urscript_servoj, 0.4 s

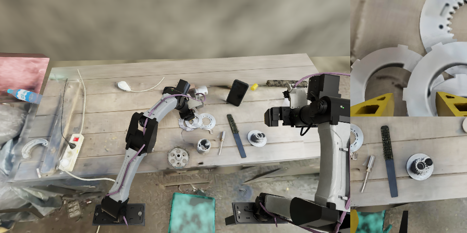R joints -12 76 97 -84 -5 -11, 270 -332 312, 46 0 -89, 0 -100 0, 94. L joints -28 148 127 -48 19 41, 484 -28 23, 15 -45 -88, -96 -30 -1, 35. Camera -83 47 898, 53 1 -85, -1 -100 -1
servoj([-0.2107, 1.3333, 1.6930, -1.4659, -0.0933, -0.1879]) # right
rq_move(0) # right
servoj([-0.4909, 2.5819, 2.2219, -0.8441, 0.3330, 0.7221]) # left
rq_move(160) # left

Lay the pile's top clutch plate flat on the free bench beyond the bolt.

servoj([-0.4918, 2.5978, 2.2152, -0.8253, 0.3465, 0.7272]) # left
rq_move(255) # left
